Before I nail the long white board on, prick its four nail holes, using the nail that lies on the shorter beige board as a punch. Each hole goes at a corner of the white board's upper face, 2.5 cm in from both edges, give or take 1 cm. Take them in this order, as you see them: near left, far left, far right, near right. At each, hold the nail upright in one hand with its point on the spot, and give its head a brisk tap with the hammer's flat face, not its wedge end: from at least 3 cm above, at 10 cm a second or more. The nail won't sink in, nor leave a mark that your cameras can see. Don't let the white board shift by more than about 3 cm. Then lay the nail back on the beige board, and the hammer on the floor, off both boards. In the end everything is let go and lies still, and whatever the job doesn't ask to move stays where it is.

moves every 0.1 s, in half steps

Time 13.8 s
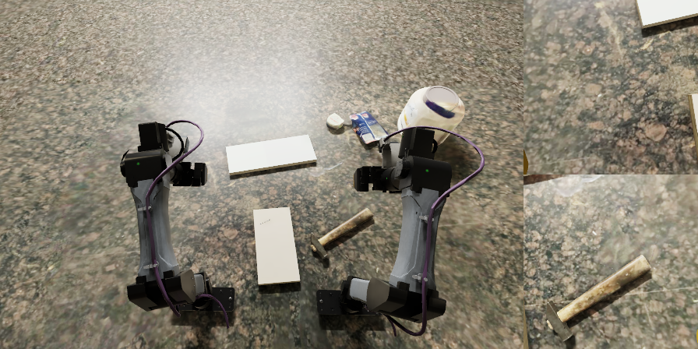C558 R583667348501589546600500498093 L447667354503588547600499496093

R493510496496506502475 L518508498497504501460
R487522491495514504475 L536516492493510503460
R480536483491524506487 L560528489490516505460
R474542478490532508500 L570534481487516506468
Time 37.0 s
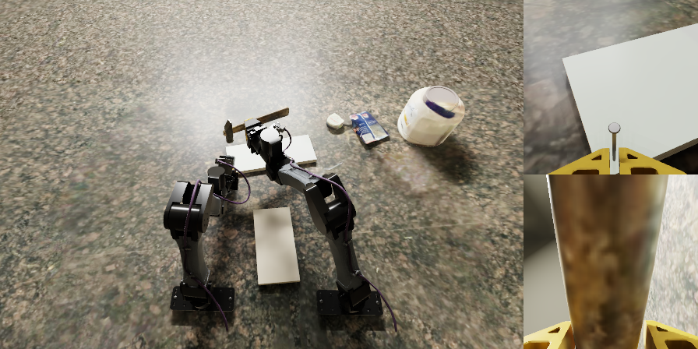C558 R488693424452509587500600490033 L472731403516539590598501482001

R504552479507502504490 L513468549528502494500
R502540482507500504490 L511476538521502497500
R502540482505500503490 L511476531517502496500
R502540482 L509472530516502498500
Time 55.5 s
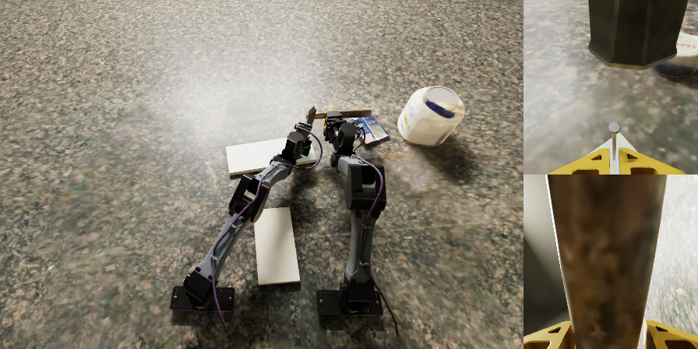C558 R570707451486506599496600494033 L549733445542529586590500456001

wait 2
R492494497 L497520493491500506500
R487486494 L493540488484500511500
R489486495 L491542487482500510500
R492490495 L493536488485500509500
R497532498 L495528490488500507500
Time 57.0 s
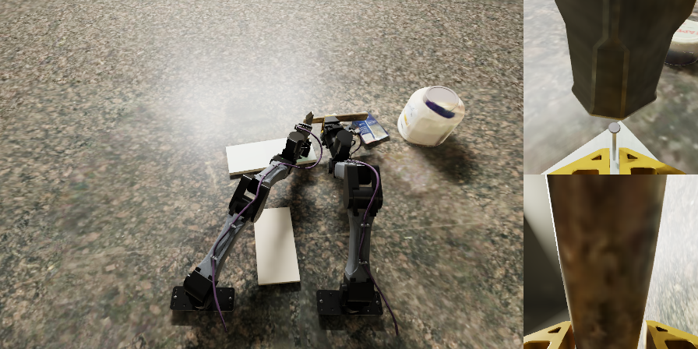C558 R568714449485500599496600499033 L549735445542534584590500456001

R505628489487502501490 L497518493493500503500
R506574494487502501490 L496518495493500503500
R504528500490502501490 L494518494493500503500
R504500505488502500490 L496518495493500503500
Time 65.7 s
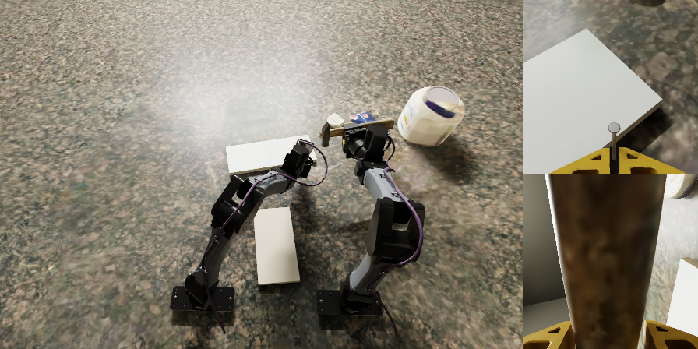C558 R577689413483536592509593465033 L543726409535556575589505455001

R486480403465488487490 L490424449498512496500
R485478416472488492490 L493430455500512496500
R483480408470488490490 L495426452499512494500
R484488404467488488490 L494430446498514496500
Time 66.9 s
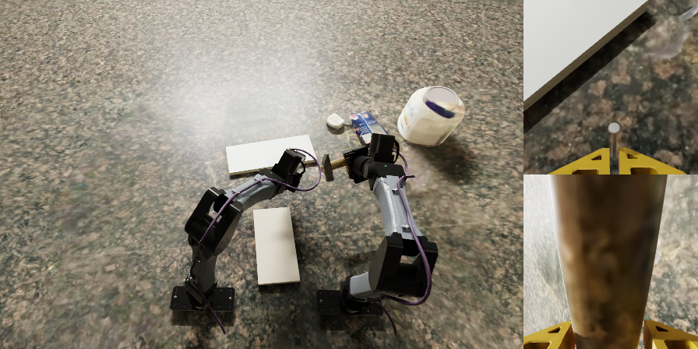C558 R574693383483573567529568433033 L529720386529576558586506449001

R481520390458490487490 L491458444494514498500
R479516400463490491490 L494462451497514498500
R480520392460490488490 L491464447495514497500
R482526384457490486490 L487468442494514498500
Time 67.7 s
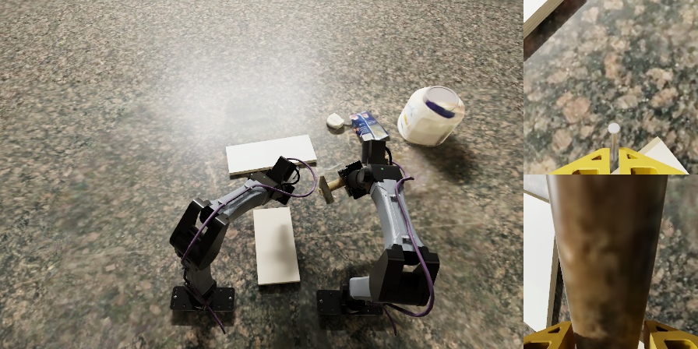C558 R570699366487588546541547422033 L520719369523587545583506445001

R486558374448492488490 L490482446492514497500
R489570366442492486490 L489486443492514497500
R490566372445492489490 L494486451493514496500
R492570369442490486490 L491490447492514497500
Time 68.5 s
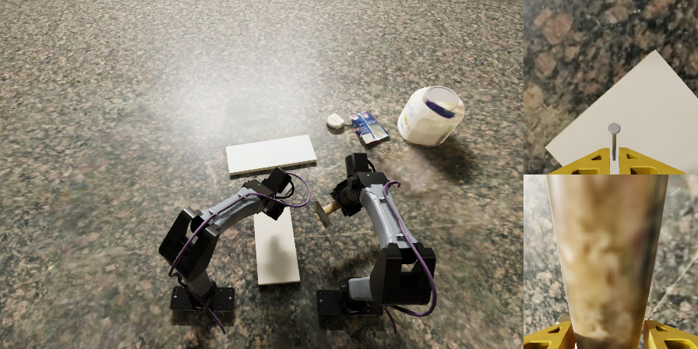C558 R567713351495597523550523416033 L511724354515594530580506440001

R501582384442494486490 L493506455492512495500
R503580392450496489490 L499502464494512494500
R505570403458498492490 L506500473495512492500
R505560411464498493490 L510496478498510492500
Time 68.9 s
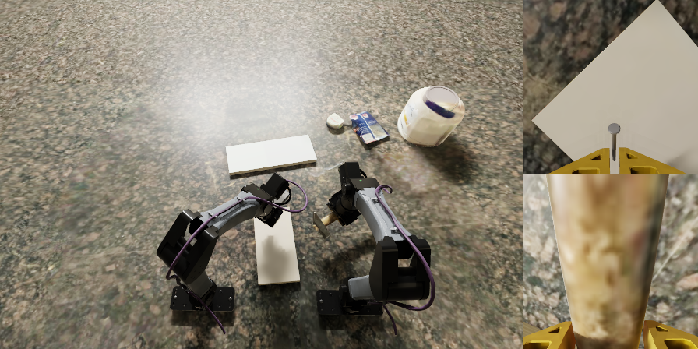C558 R567722346497599513552513416033 L508727348512597523579505439001

R505550418467498493490 L510494480499510490500
R504544419468498494490 L511494483499510490500
R504542419468498494490 L513492487500510488500
R504540417466500494490 L514490490503508488500
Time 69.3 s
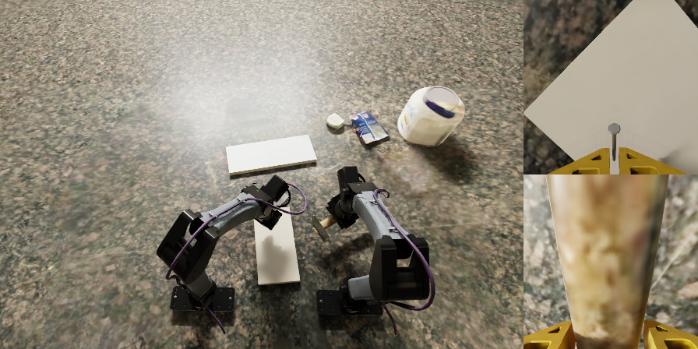C558 R567726345497599514552514416033 L507729346511597521578505438000

R504540417466500494490 L514492490502508489500
R504540417466500494490 L514492490502508489500
R505540415466500494490 L516490494503508488500
R507536416464500493490 L516490494503508488500
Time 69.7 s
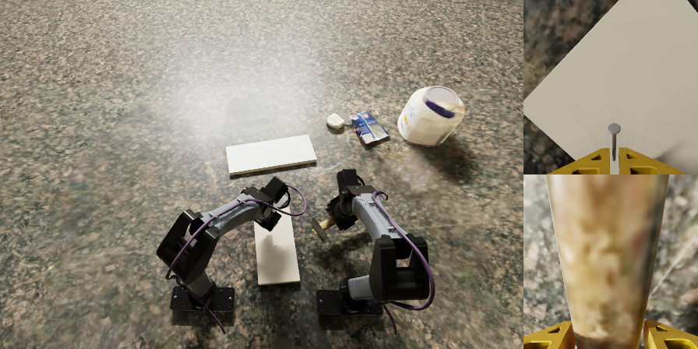C558 R567728345497599515553514416033 L507730345510598520578505438000

R505530418464500493490 L517488496503508488500
R505526418464500493490 L518484498504508486500
R505526418463500495490 L520484499504508486500
R505526415463500495490 L520484499504508486500
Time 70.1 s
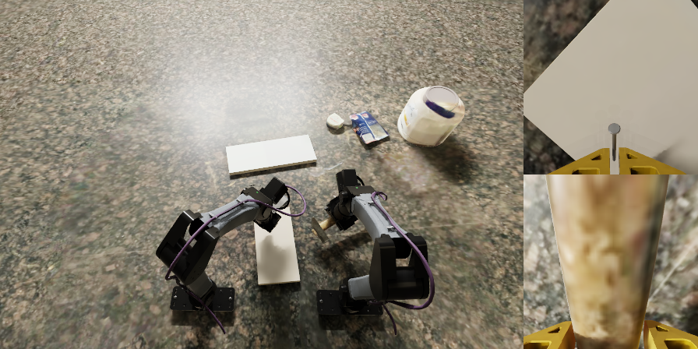C558 R567729345497599515553514416033 L507730344511598519577503437001

R505526415463500495490 L517486499505506489500
R504522419466500494490 L515490503504504491500
R505514429469500497490 L511494505504502493500
R506508439472502496490 L507498507
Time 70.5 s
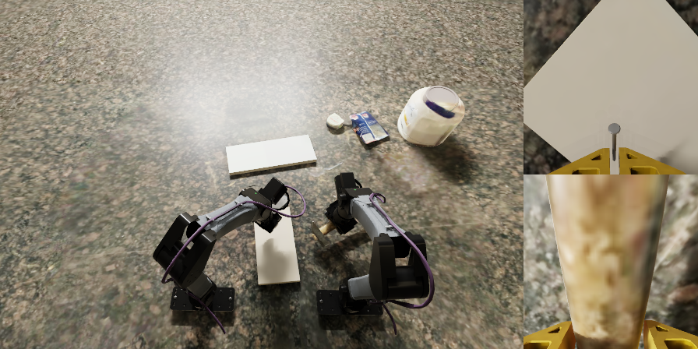C558 R567731342499599510553509416033 L508729343515597519576501435001

R504504446475502498490 L505498508
R504504453479500499490 L503498507
R502502461482500498490 L502498504
R502500468487500499490
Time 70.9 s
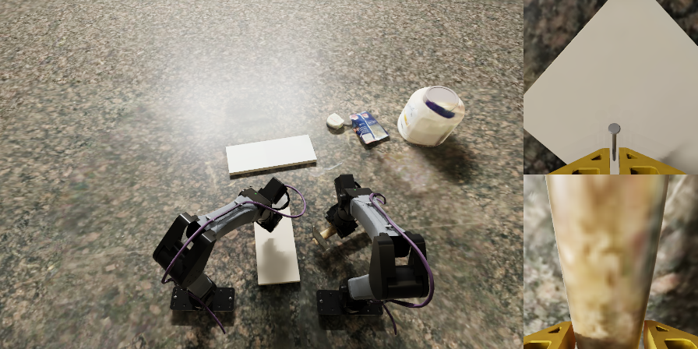C558 R567732338499600503553503415033 L509729344516597520576501435000

R502500478490500501490
R501500487
R500498493
hold
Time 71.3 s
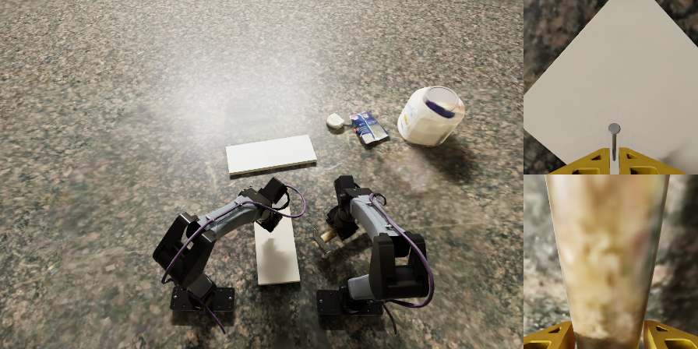C558 R567732335500600500553500415033 L509729344516597520576501435000

hold
hold
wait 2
R498518503 L499514502
R498538503 L497528501
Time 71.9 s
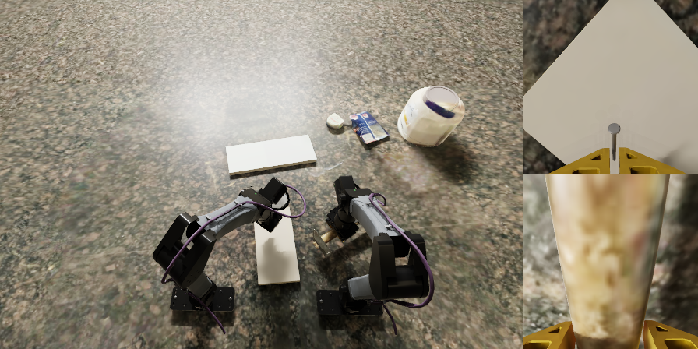C558 R567733334500600499553499415033 L509729344517596521576501435000

R498550503 L497536501
R497554515 L499538502
R496542524509500501490 L502532504
R496534528511498502490 L501532506
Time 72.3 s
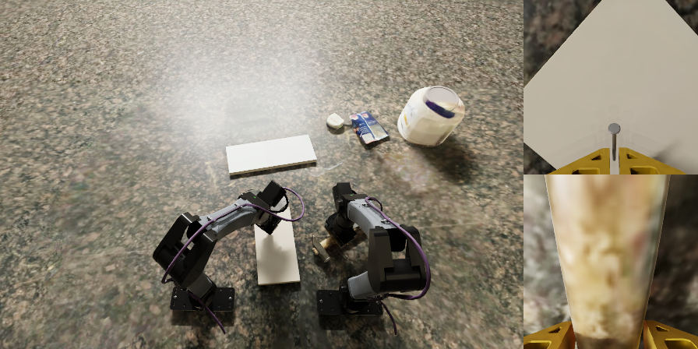C558 R567740332500600496553496415033 L508732344518596522576501435000

R496520528511500502490 L501530503
R496514524509500501490 L499528502495500504500
R497508519507500500536 L497526501494500506530
R497508515506500502536 L497526498494500506530
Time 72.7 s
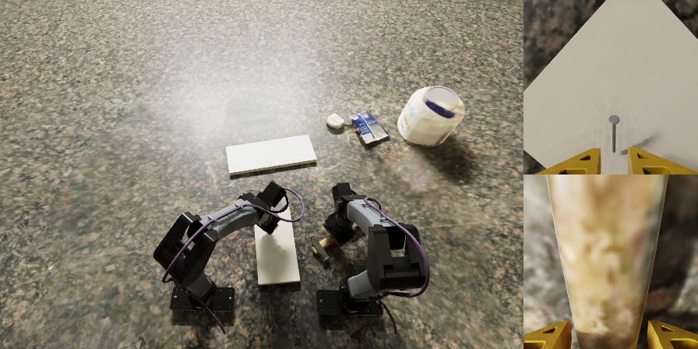C558 R567741333500600498553498415052 L509732344518596523576501435020

R500508514504500500530 L497524498494500506519
R499508513 L497524498494500506500
R499508513 L498520499495500504500
R498506511 L499510502
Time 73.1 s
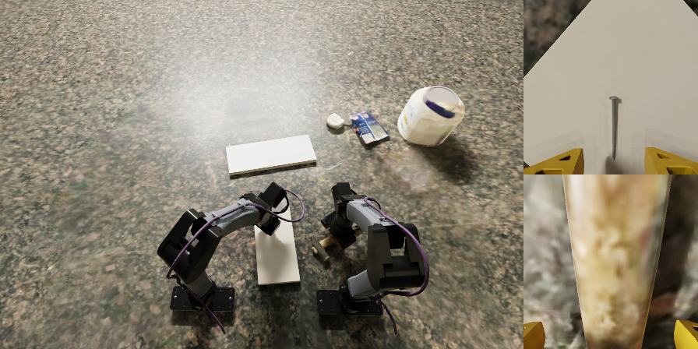C558 R567742335500600499553499415068 L508735344516597520576501435030

R500504507
R501480503502500501512 L501484503500500500521
R500458500502500501512 L499468502500500500521
R498420499500500500507 L499438502500500500511
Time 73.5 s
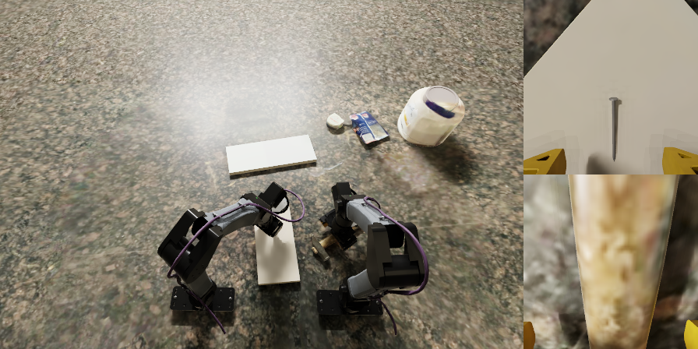C558 R567741335500600499553499415079 L508735344516597520576501435050

R497382501 L501408503
R500358500 L501386503
R501356484 L497376498
R502382468491500499500 L489394491
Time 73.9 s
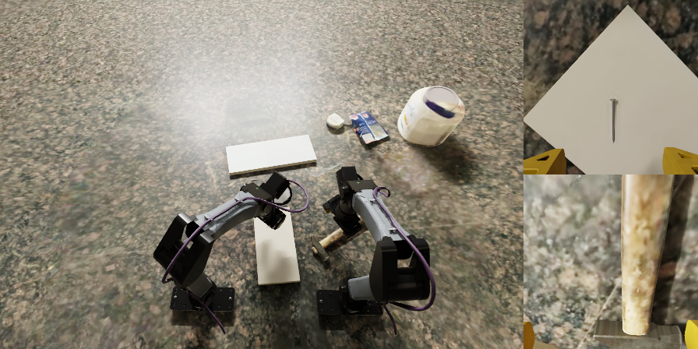C558 R567722340499600505553505415080 L511721347518596522576501435050

R503404459488500500500 L485416486
R503438459488500500500 L481446481
R503460466490500501500 L485462483
R500472474493500500500 L487468487
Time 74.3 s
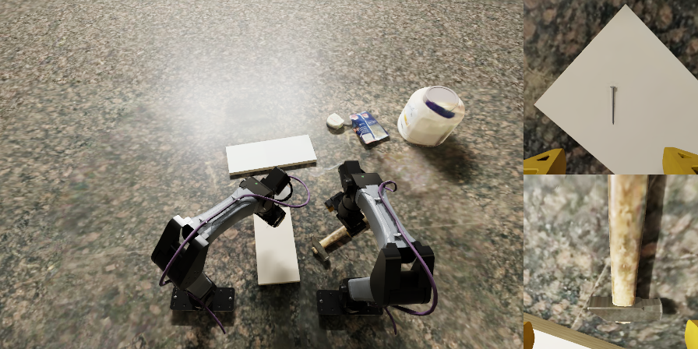C558 R567715337499600501553501415080 L510717345515597519576501435050

R500474481 L493466493
R499474487 L495466497
R501476491 L497464498
R500480493 L498468499
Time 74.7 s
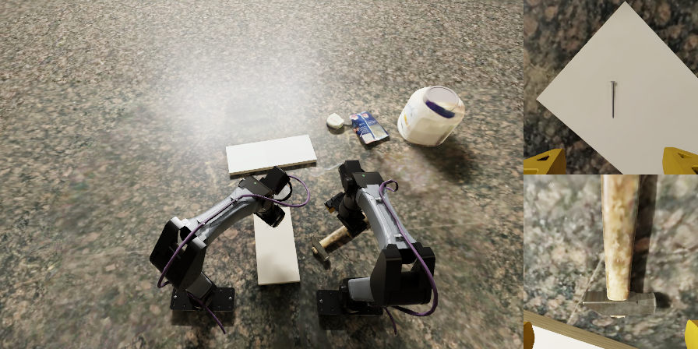C558 R567713336499600499553500415080 L509714345516597520576501435050

R500486493 L498480499
R500492496 L498494499
L497502498
hold
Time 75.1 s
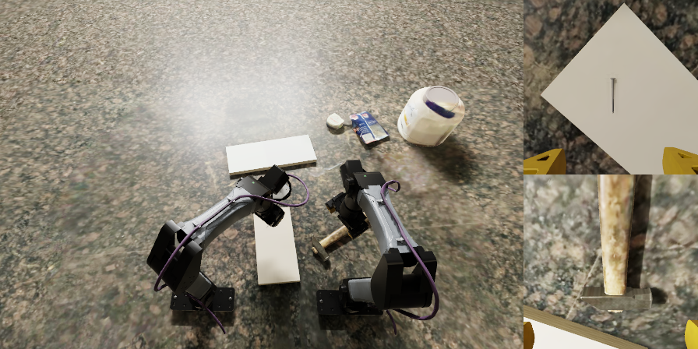C558 R567712335499600499553500415080 L509713344516597520576501435050

hold
hold
hold
hold
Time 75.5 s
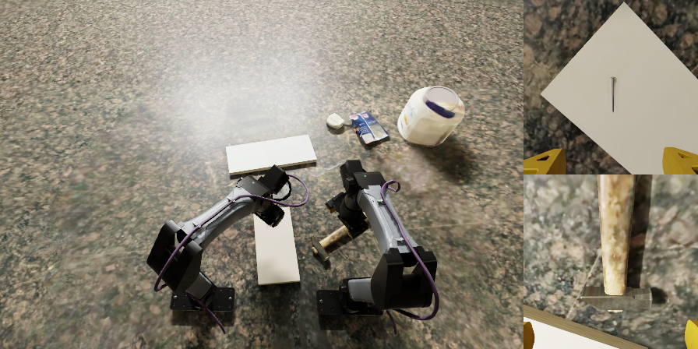C558 R567712335499600499553500415080 L508713344516597520576501435050

hold
hold
hold
hold
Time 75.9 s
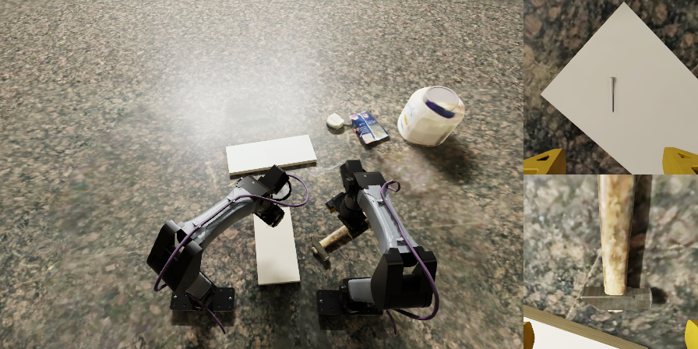C558 R567712335499600499553500415080 L508713344516597520576501435050

hold
hold
hold
hold
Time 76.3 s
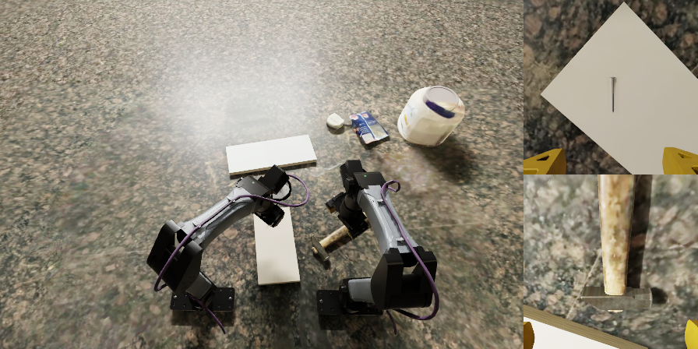C558 R567712335499600499553500415080 L508713344516597520576501435050

hold
hold
hold
hold
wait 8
done
